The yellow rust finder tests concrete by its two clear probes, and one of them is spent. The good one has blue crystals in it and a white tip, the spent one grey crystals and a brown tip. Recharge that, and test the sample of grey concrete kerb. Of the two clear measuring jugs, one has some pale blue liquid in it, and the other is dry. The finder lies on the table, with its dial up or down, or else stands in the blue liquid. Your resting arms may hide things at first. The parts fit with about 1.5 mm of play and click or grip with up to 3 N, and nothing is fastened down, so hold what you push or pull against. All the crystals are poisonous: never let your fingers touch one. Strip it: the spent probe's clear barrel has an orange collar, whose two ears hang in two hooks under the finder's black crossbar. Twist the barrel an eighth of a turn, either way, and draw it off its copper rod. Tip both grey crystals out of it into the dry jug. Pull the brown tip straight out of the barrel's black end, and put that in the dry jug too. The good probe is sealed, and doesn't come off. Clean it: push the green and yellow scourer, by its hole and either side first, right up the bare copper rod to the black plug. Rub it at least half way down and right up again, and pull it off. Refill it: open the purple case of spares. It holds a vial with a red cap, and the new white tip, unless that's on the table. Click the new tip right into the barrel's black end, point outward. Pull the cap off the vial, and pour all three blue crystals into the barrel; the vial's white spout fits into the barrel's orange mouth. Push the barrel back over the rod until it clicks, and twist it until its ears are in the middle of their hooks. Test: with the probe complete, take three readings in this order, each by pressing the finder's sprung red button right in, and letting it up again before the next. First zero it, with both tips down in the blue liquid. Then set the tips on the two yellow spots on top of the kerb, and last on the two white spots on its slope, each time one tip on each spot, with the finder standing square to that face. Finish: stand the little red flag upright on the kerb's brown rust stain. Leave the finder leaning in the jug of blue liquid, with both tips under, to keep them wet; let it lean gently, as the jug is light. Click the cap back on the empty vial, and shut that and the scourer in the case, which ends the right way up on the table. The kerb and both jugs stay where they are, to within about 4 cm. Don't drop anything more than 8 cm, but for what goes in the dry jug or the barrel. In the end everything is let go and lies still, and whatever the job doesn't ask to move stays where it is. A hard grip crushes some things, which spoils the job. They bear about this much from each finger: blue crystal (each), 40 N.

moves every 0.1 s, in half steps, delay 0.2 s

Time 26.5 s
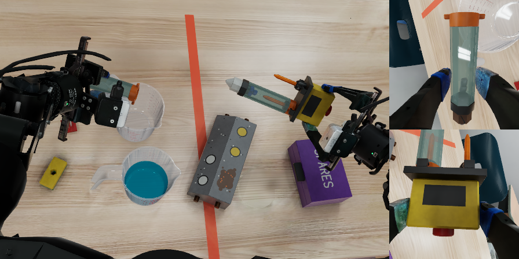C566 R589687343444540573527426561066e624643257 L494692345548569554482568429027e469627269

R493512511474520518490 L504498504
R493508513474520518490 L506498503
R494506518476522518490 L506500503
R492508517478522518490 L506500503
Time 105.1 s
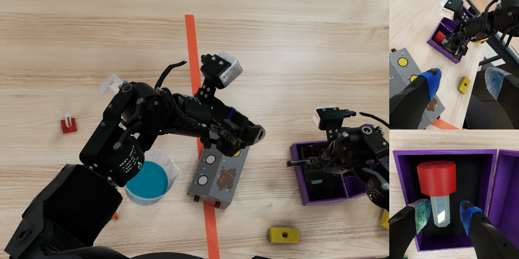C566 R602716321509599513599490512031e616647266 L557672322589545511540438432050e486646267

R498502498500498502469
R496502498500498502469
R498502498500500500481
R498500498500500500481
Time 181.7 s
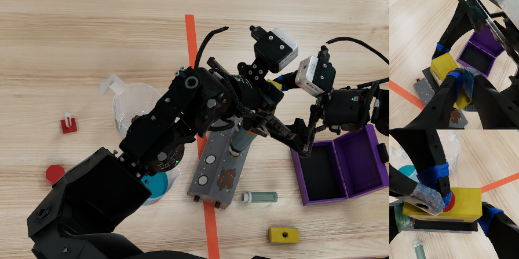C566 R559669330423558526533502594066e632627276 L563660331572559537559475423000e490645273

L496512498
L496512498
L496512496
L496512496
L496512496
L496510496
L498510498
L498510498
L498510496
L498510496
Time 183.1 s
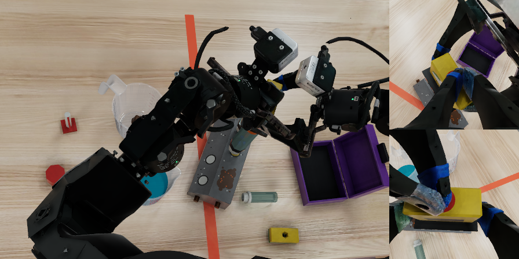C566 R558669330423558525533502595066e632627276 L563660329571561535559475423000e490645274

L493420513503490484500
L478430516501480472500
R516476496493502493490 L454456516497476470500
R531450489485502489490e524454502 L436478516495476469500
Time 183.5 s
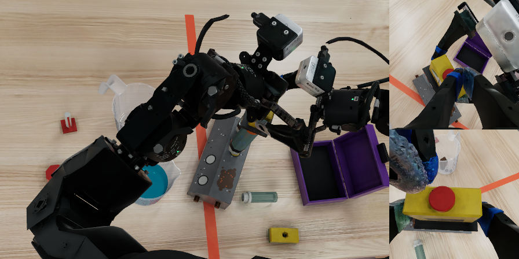C566 R558669330423558526533502594066e633626276 L560650330572558537562469428000e489643274

R522454498493500493490e518462504 L457486514498484480500
R496468500493500491490 L457494512500486482500
R485482489483500484490 L447496511498484478500
R479474490485500487490 L436504514498482482500
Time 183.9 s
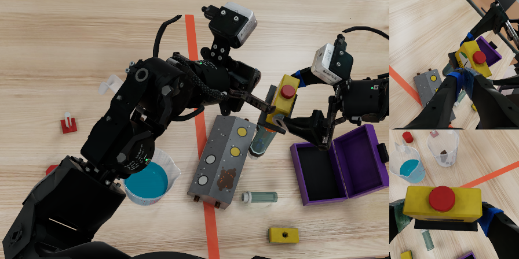C566 R564663328431570520536510593066e634621278 L549649332576548544564454439000e484645266

R458482498491500485490 L439510512498482480500e498514456
R438496498492498481490 L435512510496482478500e504518452
R422498493492496481490 L429518509494482477500
R426504497496498482490 L433518506496482478500
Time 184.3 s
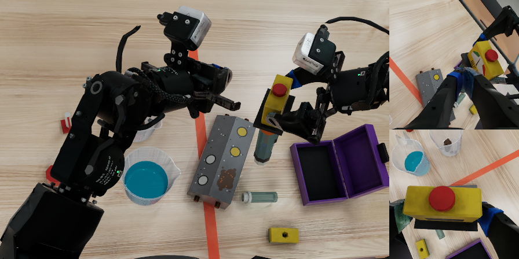C566 R557662327440578515538512592066e629622284 L538653333576542549565445447000e482646258

R430510501500498484490e425526547 L431520504496482480500
R428514501498496484490e420524541 L432522500496482480500e517514465
R452506501497498492490 L453510504499486486500e528520479
R454512502501498490490 L462508496500486482500
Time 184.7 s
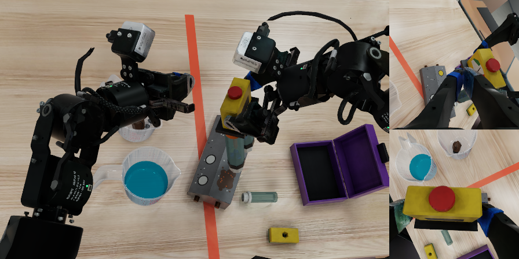C566 R542665326451586511538510592066e616626294 L525659333576535555562435456000e482648251

R447522505503500484490 L459510490500486480500
R434524498501496484490 L449518487496482480500
R454514498499496490490 L463510492499486486500e530516485
R473516506501498490490 L480498500503492492500e536520499
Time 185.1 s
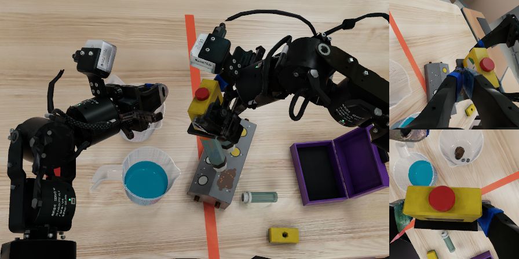C566 R531669325458590509537508593066e604628298 L518663330576528559556426463000e485650246

R477520508503498490490 L495484508505496492500
R476522502503498490490 L495484510504496496500
R476516498501498494490 L497484510506496499500
R484512502503498494490 L497484510506496499500e529514511
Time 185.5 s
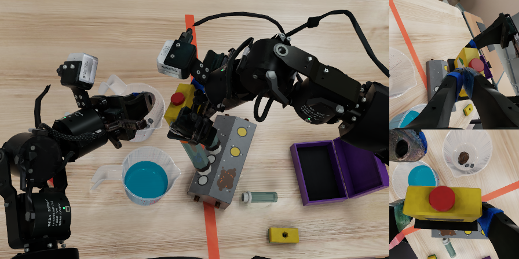C566 R526673325464593509536505593066e595628300 L516665329575527560555424465000e489652244

R487508505 L497484510506498499500e535516513
R486506503502498496490e478508496 L499484510506498497500
R486506503e478510494 L497490506
R486506499500498498490
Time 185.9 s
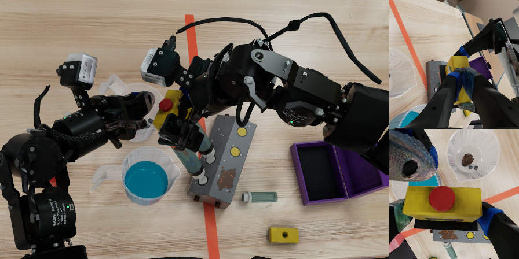C566 R523675326467594510535502594066e591629300 L516664329575526561555424465000e492653245

R488510497
R492506499 Le523508508
R498504500 Le521508508
L500496502
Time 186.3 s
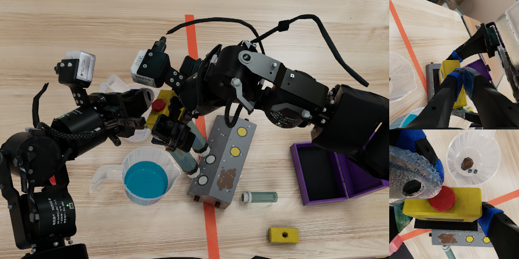C566 R521677326468594510535502594066e588630300 L515664329574526562555425465000e493653246

hold
hold
hold
hold
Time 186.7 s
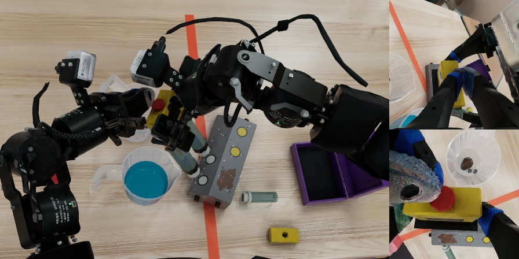C566 R521677326468594510535502594066e588630300 L515663330574525562555424465000e495654246

hold
hold
hold
hold
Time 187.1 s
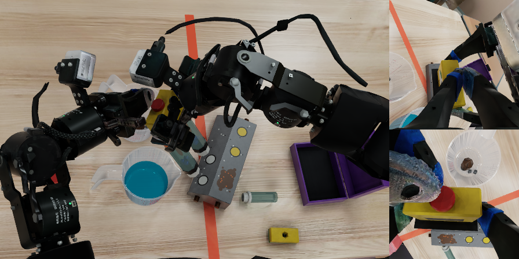C566 R521677326468594510534502594066e588630300 L516663330574525562555425464000e495654246

R504504496498498498490 L504504498
R509508493496494498490 L506510499
R513510493494494499490 L508514497
R515512493494496499490 L510514497
R512510499 L506512497
R506508499 L509514495
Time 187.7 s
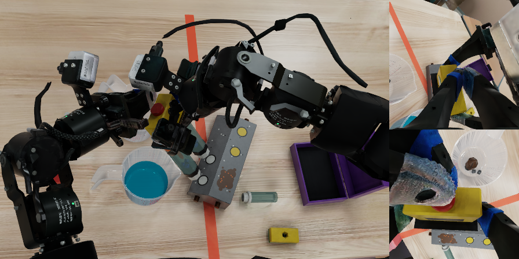C566 R522678324468595506530504595066e588630300 L517664330574525562556426463000e496655246

R506508499 L509518495
R506506499 L509516495
R506502501 L509516495
Re499510494 L511516495
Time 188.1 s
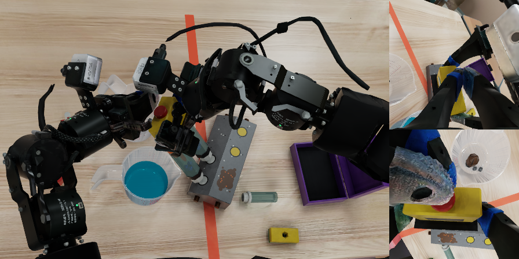C566 R523680324468595506531505595066e589631299 L517665330574525562556426463000e497655246

Re499510494 L509514495
L505510494
L502508496
L502508496
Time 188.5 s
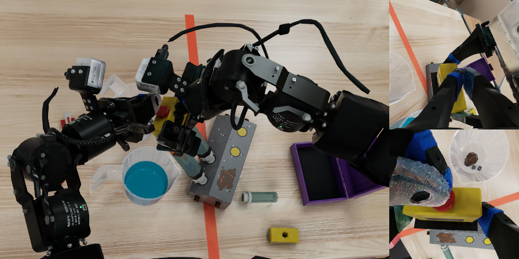C566 R523680324468594506531504595066e589632299 L518667329574525562556426463000e498655246

L502506496
L502506496
L502506498
hold
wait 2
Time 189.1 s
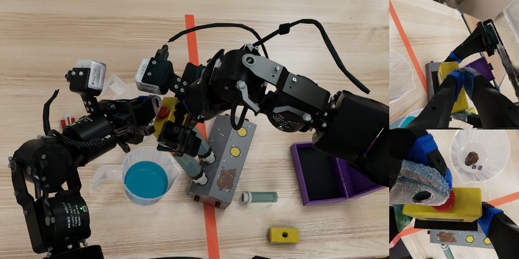C566 R523680324468595506531504595066e589632299 L519667329574525562555425464000e498655245

hold
L504508498
L508514497
L511516495
L506508497
L506508497
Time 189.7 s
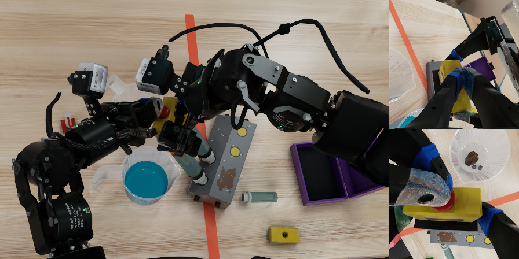C566 R523680324468595506531505595066e589632299 L520670329574525562556425464000e499655245

L508510497
L511514495
L509514495
L507512495
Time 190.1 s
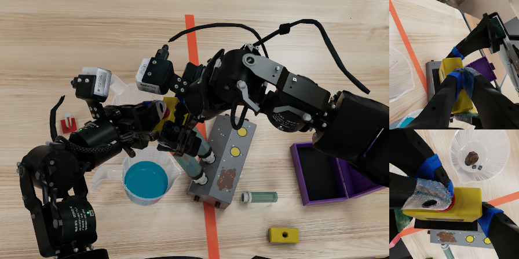C566 R523680324468595506531504595066e589632299 L521671329574524563555425464000e500655244

L505512494
L505512494
L505512494
L505512494
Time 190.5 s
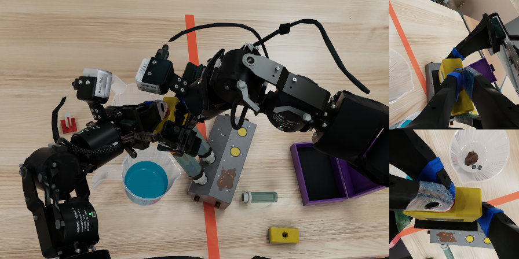C566 R523680324468595506531504595066e589632299 L521670329574523564555425463000e500656244

L505512494
L505510494
L505508494
L505508494
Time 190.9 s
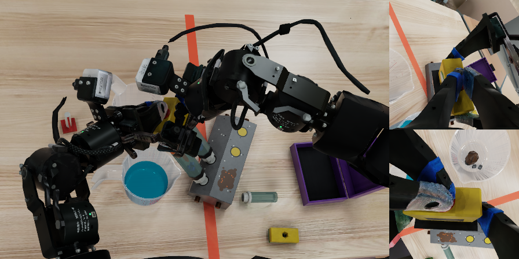C566 R523680324468595506531504595066e589632298 L521671329574522564555425463000e500656244

L505508494
L505508494
L505508494
L494494497
L484478502
L471458507
L458440518
L449468531504496516540
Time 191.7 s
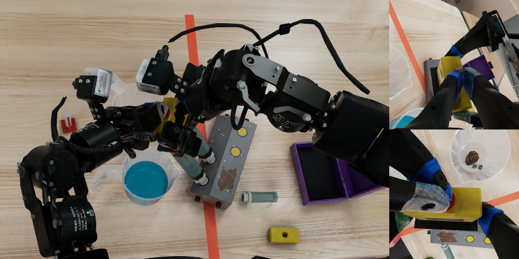C566 R523680324468595506530505595066e589632298 L520670327576526560554423465000e498655245

L444502539503494530540
R494472501502500500490 L451512530501496530540
R490442503504500502490 L460504518501498528520
R487432507506502505490 L469500513504498522507
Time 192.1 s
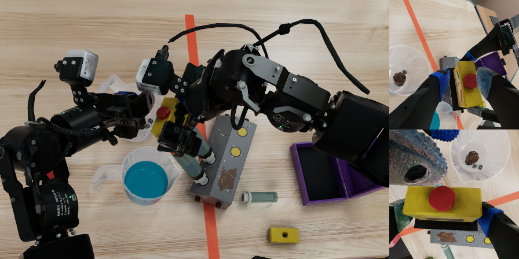C566 R524680324469595505530505595066e589631299 L511671332569540560567433468044e493654249

R491426507509502507490 L471496507506498521500
R502426498509502507490 L472494503506498523500
R500420496509500509490e524458522 L470494501506498525500e471488487
R502420498511504511490e528452523 L470496497506500525500e469486483
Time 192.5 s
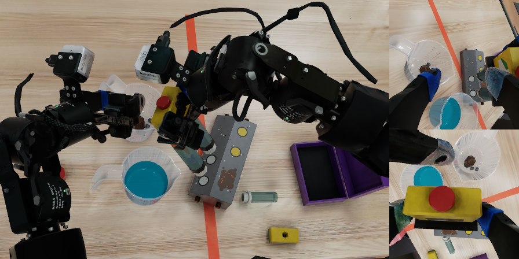C566 R522666323466594509531502595066e590627301 L506674332561552559578445468050e490652249

R504420498515504511490 L469502489504500524500
R501424490513504513490 L471498489506500523500
R498424484514508521490 L464500481507502529500
R496422480517514530490e536470505 L456504474509504535500
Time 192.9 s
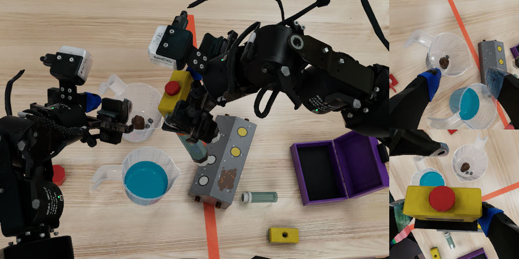C566 R523652322460590516534498594066e595621304 L501677329551562559586460468050e486650246

R492450475517514532490e536484499 L451510465511508533500e466472451
R488476475517512528490 L452514459511510529500e461464444
R492496481508508519490 L465510469506508521500
R490514479504506516490 L471516469507510515500
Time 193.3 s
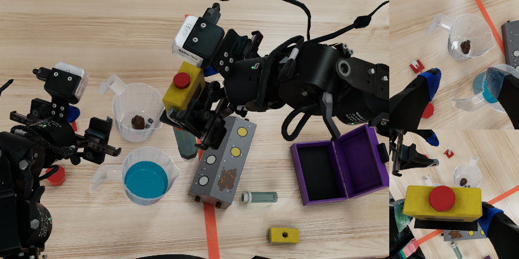C566 R522641318446578531545495589066e601619304 L491681322538570560591483463050e483647239

R488522483508510521490 L463520468511514515500
R484528474508510523490 L455528462509512515500e467460467
R485544470506508521490e502576454 L459536468507510511500e464460479
R480552474506508521490e500586440 L465550469501514508500
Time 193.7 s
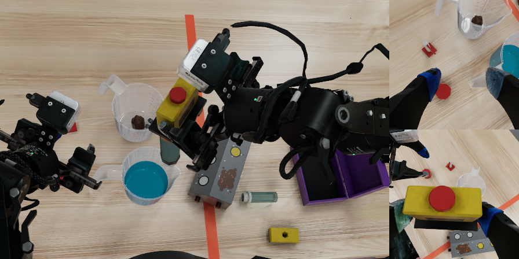C566 R520646313439569538550498586066e603627299 L485686315535572560589495454050e479643233

R481554472502508518490 L472550473502512504500
R486530483503504512490 L481526488504506500500
R489510487505496507490e497532468 L486520497
R500500500500500500490 L500500500500500500500
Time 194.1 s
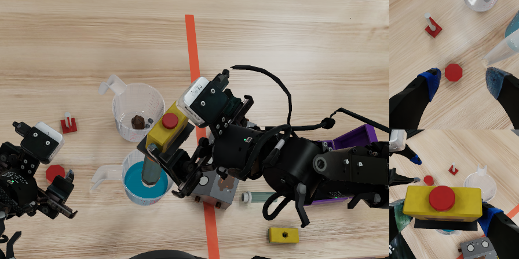C566 R519656312436562546559501581066e603638290 L479698309536574557585500448050e475639231

R500500500500500500490 L500500500
R494496495 L501488512508502499500
R494492499 L495490512506500499500
R494492499 L501486512506500497500
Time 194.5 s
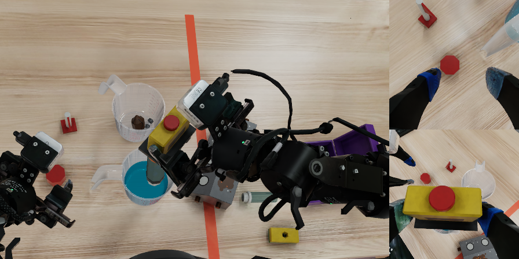C566 R519657312437564545559501581066e603641288 L479700307535576555585499447050e475638231

R494492499 L501486512506500497500
R496492500 L499486512506498499500
R494492497 L499486512
R496494498 L499488510
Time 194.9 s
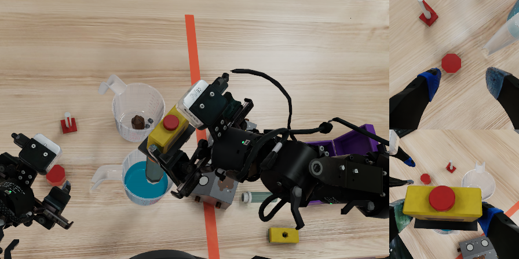C566 R519657312437563545559501581066e603641288 L479700307535575556585499447050e475638231

R496496498 L499490508
R496496498 L499494506
R498496498 L500496504
hold
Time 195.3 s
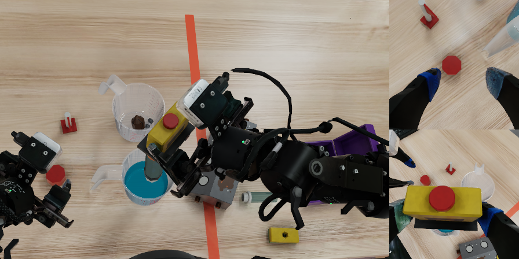C566 R519657312436562545558501581066e603641288 L479699308536574556585500447050e474638231

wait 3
R495498491500494504490 L486526503502502498500
R489498485501488506490 L473554506
R492502483500490504490 L474556498
R500500500500500500490 L500500500500500500500
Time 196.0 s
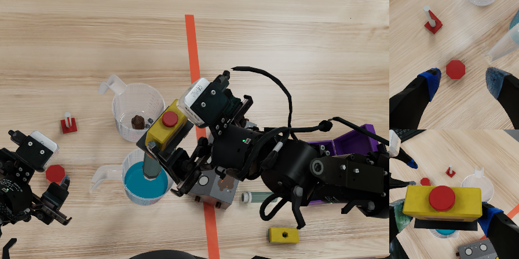C566 R518655313434560546557500582066e604641288 L476703309536572559585501447050e474638233

R500500500500500500490 L500500500500500500500
R498502500 L496508498
L495518491
R498502504 L502504498
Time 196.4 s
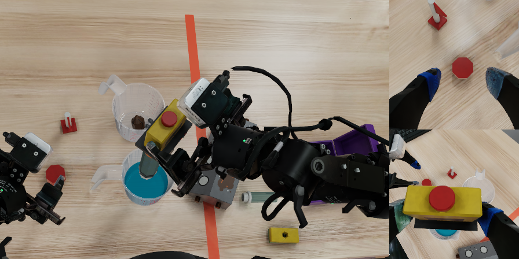C566 R518655313433559545556500583066e604641288 L474705309536573558585501447050e473638235

R497502506 L504504498
R497504508 L504504498
R501504508 L504504498
R503504510 L504502498
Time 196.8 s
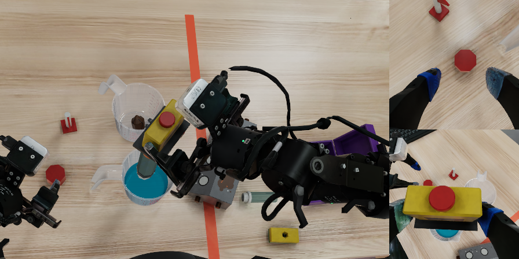C566 R517655312432559544554501584066e604641288 L474705309536573558585501447050e473639235

R505504511 L502502498
R505504511
R505504511
R505504511
R503502508
R501500506
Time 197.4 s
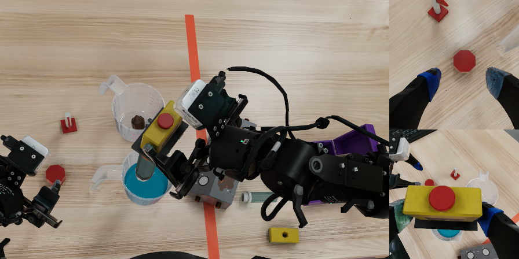C566 R517655312433560543555501584066e603641288 L474705309536573558585501447050e473639236

R502500504
hold
hold
hold
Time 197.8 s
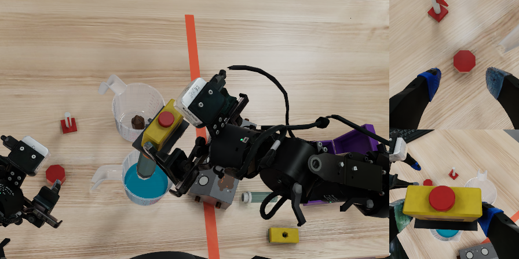C566 R517655313433560544555501583066e603641288 L474705309536573558585501447050e473639236

R499500506496500498490
R497500512492500497490
R497500510e487512491
R495500508494500497490e485514489
R495506506488500497490
R496506502492498497490
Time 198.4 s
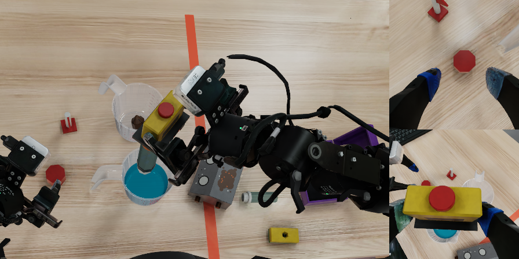C566 R517655315434562543556503582066e601641289 L474705309536573558585501447050e473639236

R497502508494498497490
R495502510492498497490
R495500508494500497490
hold
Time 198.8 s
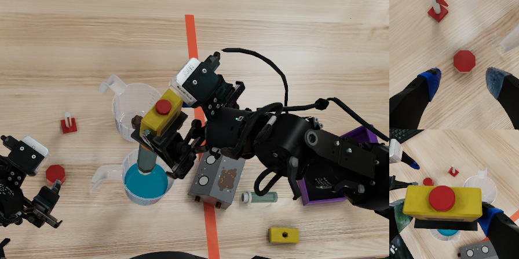C566 R516656317435566538556507582066e600641289 L474705309536573558585501447050e473639236

R498502496e495508493
Re497508492
R498502496
R499504494
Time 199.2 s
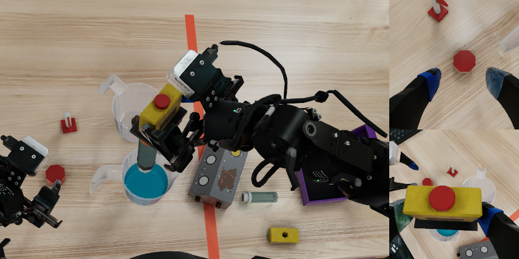C566 R516655318436566539557507582066e598641289 L474705309536573558585501447050e473639236

R500504496
R500504496
hold
hold
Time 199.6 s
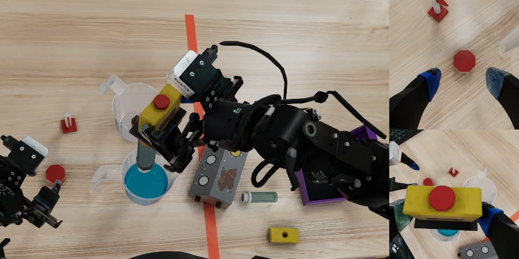C566 R516656317436567538556507582066e598642289 L474705309536573558585501447050e474639236

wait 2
R501500494502488502490 L509528507
R499500486504478504490 L519556514
R501502488504482504490 L521552514
R503502486504480502490 L512538519e502508540
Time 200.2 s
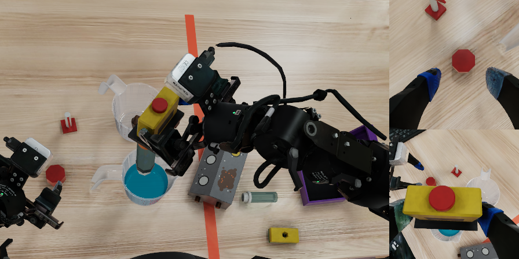C566 R515655315432565533548507587066e599642288 L477711309537573557584501446050e475640238

R502500480504472502490 L506536523e500504546
R500500478506468505490 L501526510
R502502482506468505490 L493508507
R503510486506474503490 L499498506500500500460
